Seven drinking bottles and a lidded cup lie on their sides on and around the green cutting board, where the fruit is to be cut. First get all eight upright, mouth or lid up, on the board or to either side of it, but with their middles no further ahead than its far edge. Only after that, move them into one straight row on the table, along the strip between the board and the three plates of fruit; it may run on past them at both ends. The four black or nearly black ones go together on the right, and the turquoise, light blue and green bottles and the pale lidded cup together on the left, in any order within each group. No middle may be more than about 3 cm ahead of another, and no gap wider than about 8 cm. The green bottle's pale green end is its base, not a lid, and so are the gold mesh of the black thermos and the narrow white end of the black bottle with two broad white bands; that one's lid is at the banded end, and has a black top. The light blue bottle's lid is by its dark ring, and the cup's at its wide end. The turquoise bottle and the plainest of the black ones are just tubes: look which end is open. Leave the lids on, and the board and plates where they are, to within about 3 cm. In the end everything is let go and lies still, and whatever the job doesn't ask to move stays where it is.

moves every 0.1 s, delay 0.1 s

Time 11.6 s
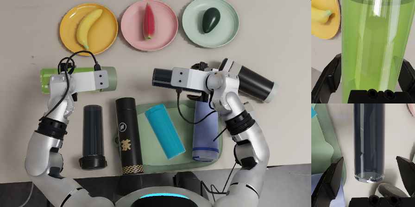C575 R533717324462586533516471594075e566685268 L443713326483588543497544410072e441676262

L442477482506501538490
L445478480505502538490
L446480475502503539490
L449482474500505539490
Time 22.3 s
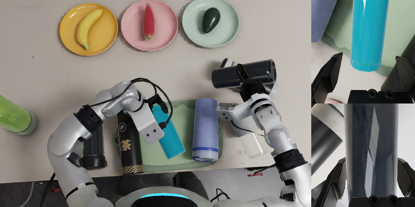C575 R572700325486541590443422526062e589676240 L506716296537592489413530461079e454676273

R543481480519489475490
R542485478516489475490
R540492473512487474490
R542497470510486471490
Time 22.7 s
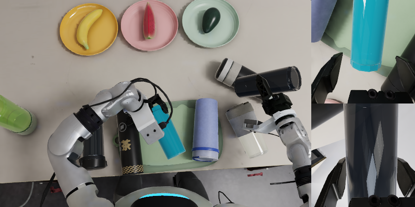C575 R584697318481530594423436505062e591668232 L506716296537592489413530461079e454676273

R541508461505484468490
R540517455502482466490
R537528449498482465490
R535534447497483464490
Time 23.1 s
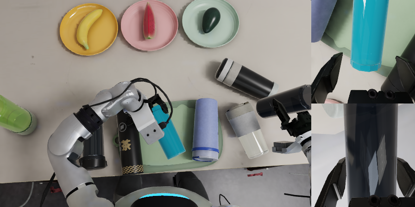C575 R596701304473533590407466484062e590662228 L506716296537592489413530461079e454676273

R528540454496488470490
R522539464497492476490
R515534477497497486490
R512528485496499491490
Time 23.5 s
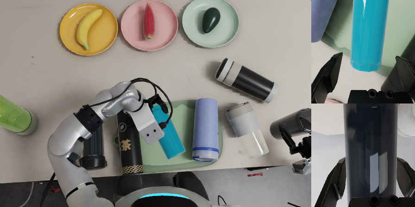C575 R603714290471542586405496470062e591668224 L506716296537592489413530461079e454676273

R510516491496500494490
R510510491496501495490
R509507491496502497490
R508505492497502497490
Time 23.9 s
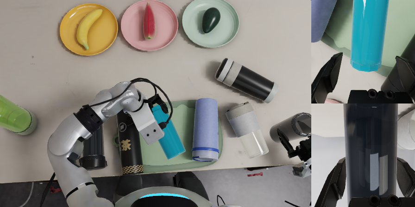C575 R603717290471543585405498468062e590672224 L506716296537592489413530461079e454676273

R508505492497502497490
R508504492497502497490
R507503494
R505502496
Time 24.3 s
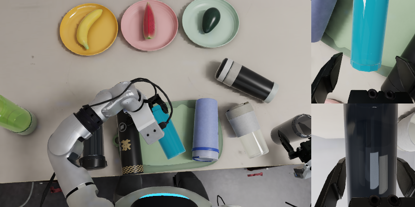C575 R604718289472545585405499469062e590672224 L506716296537592489413530461079e454676273

R503501498
R501501498
hold
hold
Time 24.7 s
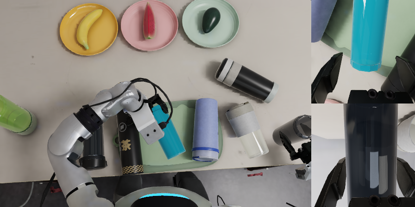C575 R605718288473546585405500470062e590671224 L506716296537592489413530461079e454676273

hold
hold
R500501500500500501521 L503509500
R500501500500500501521 L506518499
R500501500500500500518 L508526499
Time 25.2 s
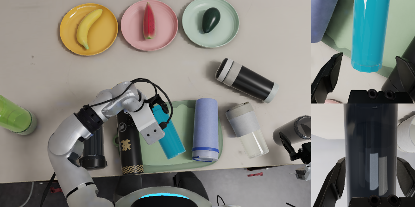C575 R606719288474546585404499471079e590671224 L508718296538592489413531461079e455677273

R499499501 L508528499
R501494492 L509527498
R504489483 L508527498
R509480473503500501500 L507524498
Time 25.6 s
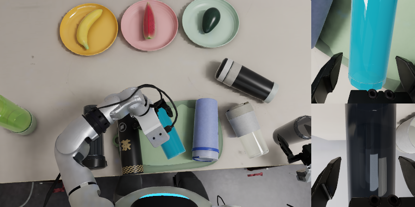C575 R607718284474549583404499470082e590670222 L511727295538592489413531461079e458681273

R511473469505500501500 L506522498
R508472475511502500500 L503514499
R505472485517504499500 L501508499
R500468489526508500500 L500504499500500500460
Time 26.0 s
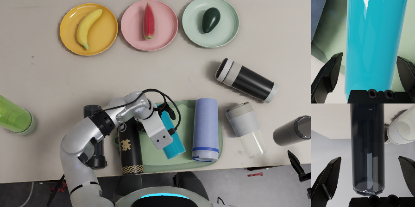C575 R609712274475544586404500472082e590665218 L513731295538592489414531460079e460684273

R499465485530511500500 L500503498500500500460
R493454490534512500500 L500503498500501500460
R489447494535511501500 L500503498500501501460
R478443506533507504500 L500502498500501501460
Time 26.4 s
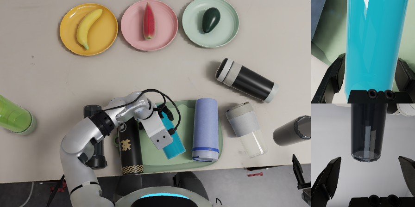C575 R608700269486513598401507485082e588665211 L513732295538592490414531460065e460684273

R471442515532503507500 L500502498
R459447527526497514500 L498490499
R452452535522492519500 L496478499
R446465544512488524500 L496469501
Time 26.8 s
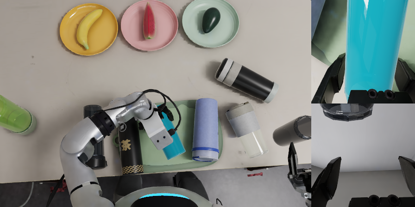C575 R595680278488475596401498487082e587663211 L511730294535593489412529461065e459683273

R446476548505487527500 L499464503
R448495553491489527500 L501475502
R452511554479491525500 L501486501
R460527547468496519500 L502493501e498491501
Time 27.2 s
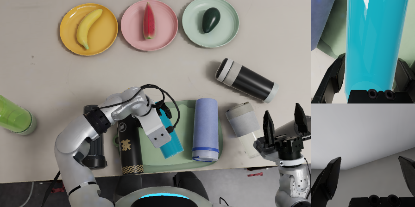C575 R577674298482473595409469474082e589659222 L511723294536593489412529461065e457679273

R467535540464499514500 L502494502e498490501
R472539527463501508500 L501495502
R474534519465501504500e502505503 L501496500
R475536506465500501500e502505500 L501496501
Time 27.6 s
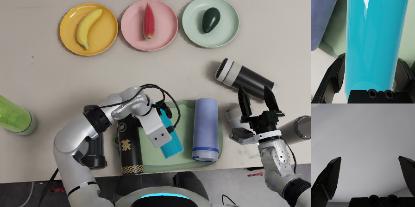C575 R567684310485512598413451492082e589655231 L511722295536593489413529461065e457678274

R474536498465498498500 L501497502
R476542484462497494500 L501498502
R476537478463496495500 L500498501
R478541466459494493500
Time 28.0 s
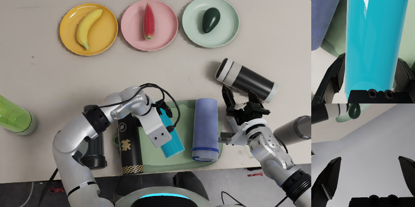C575 R559694308485549586411455510082e590659232 L511721295537592489413531461065e457677274

R477537461460492494500
R482538454459490492500
R483534453460487493500
R485530455463485493500
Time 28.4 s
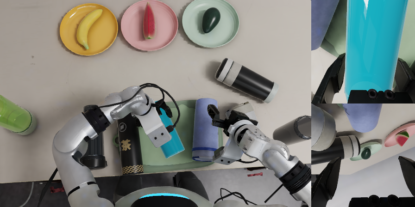C575 R552704295482583554406469517082e590663237 L511721295537592489413530461065e457677274

R487526458467485494500
R491518467475488496500
R494511477482491497500 Le500494501
R496505488491494499500 Le500494501
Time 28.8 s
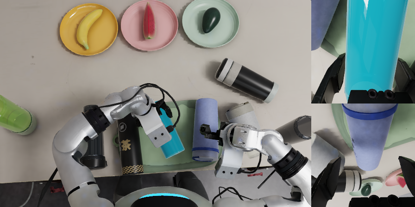C575 R549711284483596522403480512082e589668244 L511721295537592490413531461065e457677274

R496502495496497500500
R497499499 L500502499
R497498500
R496498501
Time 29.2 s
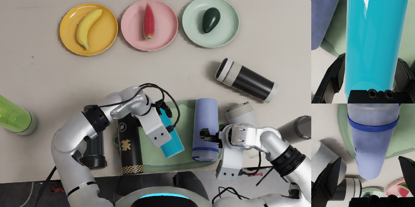C575 R549712282483597518402481511082e588668245 L511721295537592489413530461065e457676274

R496498501
R497498501
R498498501
hold
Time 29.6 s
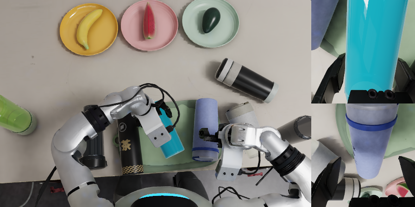C575 R548712282483597518402481510082e588668245 L511721295537592489413530461065e457676274

hold
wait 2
L494494506505499498490
L488489511510498497490
L476477522521496495490
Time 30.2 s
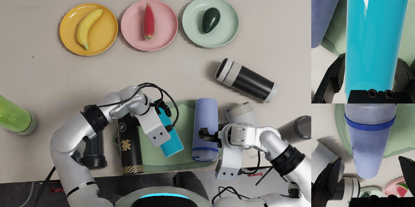C575 R548712282482597518402480510082e588668245 L509720297539592494414534461065e453674272

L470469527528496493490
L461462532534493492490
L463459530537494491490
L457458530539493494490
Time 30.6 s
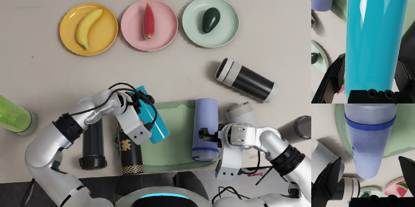C575 R548712283482597518402480510082e588668245 L497710306545586525421551467065e443670265

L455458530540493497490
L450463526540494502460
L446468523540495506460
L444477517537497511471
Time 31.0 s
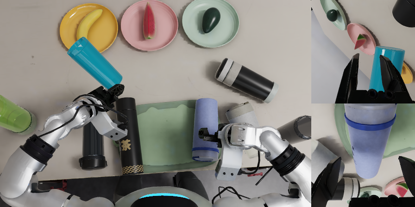C575 R548712283482597518402480510082e588668245 L477696316542560568425565490016e433664249

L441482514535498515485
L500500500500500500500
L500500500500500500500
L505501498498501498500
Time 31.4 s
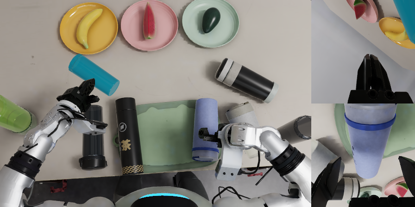C575 R548712283482597518402480510082e588668245 L472692318541548577423563502000e431661242

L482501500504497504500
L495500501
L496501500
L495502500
